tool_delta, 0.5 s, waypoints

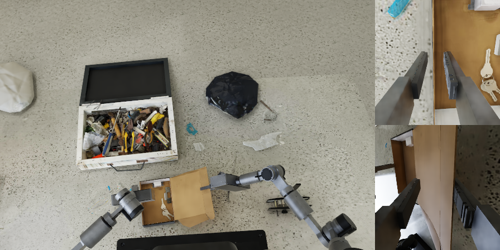R 64 1310 369, -71 70 2, 70 71 9, 33. L -224 1368 338, 5 98 19, 99 -8 13, 18. Camera 1428, -1 89 46, 100 1 0

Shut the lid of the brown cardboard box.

R500500500500500500499 L501500495500500500499
